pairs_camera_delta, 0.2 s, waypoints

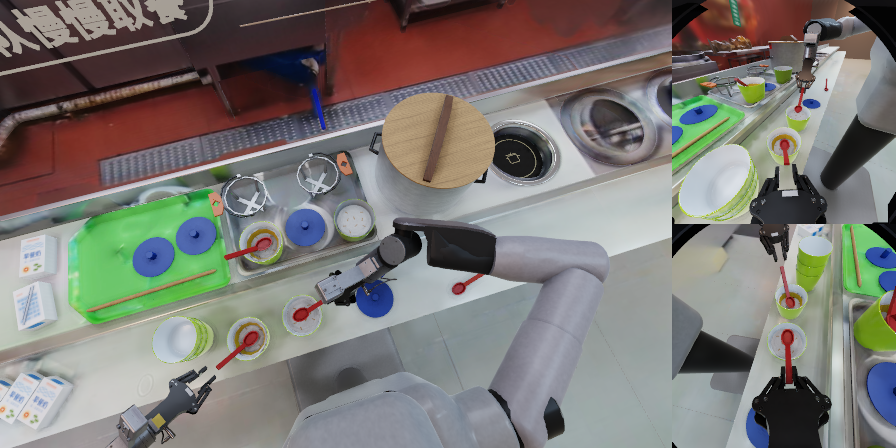R -17 186 802, -57 54 62, -47 -83 29, 12. L -306 359 746, 58 -44 69, 75 63 -22, 24. Camera 845, 0 -34 -94

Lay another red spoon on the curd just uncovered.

R: position x=+0 y=+8 z=+21 rotation rx=-0.2 ry=+0.3 rz=-0.3 grip=-12 | L: position x=+0 y=+0 z=-1 rotation rx=-0.3 ry=-0.1 rz=-0.1 grip=+1
